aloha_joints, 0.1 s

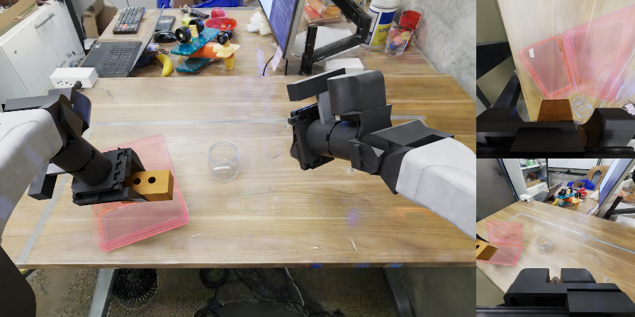R joints 20 92 78 -20 -7 -3, 425 -74 203, 74 40 -55, 47 -88 -1, 0. L joints 8 104 93 -65 13 -84, 392 223 150, 24 -19 -95, 97 3 24, 45. Camera 14 36 631, 68 0 -73, -2 -100 -1
[0.138, 1.820, 1.616, -1.142, 0.228, -1.468, 0.61, 0.355, 1.604, 1.361, -0.341, -0.121, -0.061, 0.00]

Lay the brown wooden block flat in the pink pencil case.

[0.192, 1.981, 1.694, -1.233, 0.153, -1.691, 0.00, 0.355, 1.604, 1.361, -0.341, -0.121, -0.061, 0.00]
